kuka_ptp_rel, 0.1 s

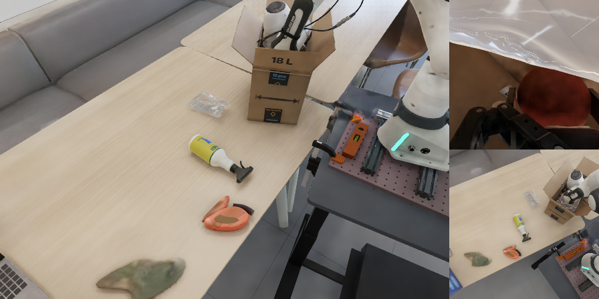R joints -8 50 -16 -112 -16 167 20, 555 -279 67, 3 -29 -96, 38 89 -26, 76. Camera 161 834 848, 33 -57 -75, -86 -51 1

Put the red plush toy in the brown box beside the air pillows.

PTP_REL {A1 0.01, A2 -0.02, A3 -0.03, A4 -0.05, A5 -0.01, A6 0.08, A7 0.04}
GRIP(84.4)
